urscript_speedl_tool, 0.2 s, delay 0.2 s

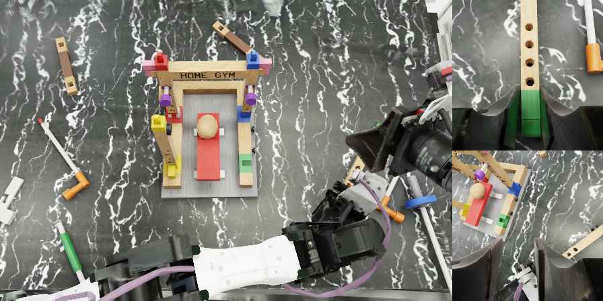R 221 556 230, -47 47 75, 88 33 34, 37. L 245 784 178, 45 50 74, 86 0 -52, 20. Camera 803, 2 94 34, 100 -2 0

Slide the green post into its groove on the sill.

speedl(in_tool([0.000, 0.000, 0.000, 0.00, 0.00, 0.00]), a=5) # right
rq_move(147) # right
speedl(in_tool([0.014, -0.032, -0.111, -0.30, -0.19, 0.55]), a=5) # left
rq_move(238) # left
